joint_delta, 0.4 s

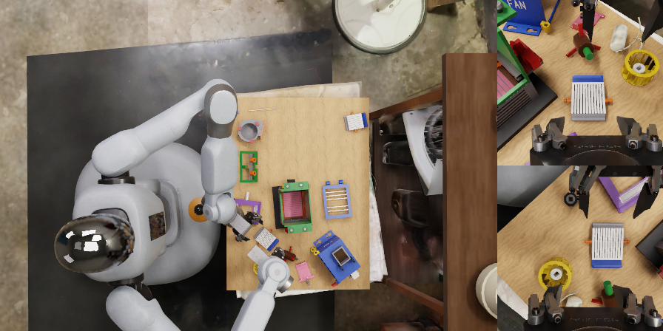R joints 43 44 -91 107 9 -14 -69, 427 -191 116, 3 -3 -100, 75 67 0, 65. L joints -28 -67 89 -119 -120 14 -46, 388 -96 66, 37 -40 -84, -74 -68 0, 69. Camera 343 132 1992, 2 1 -100, 99 -12 2

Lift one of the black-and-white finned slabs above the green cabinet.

R502500500502501500500500 L508477501537493518512501
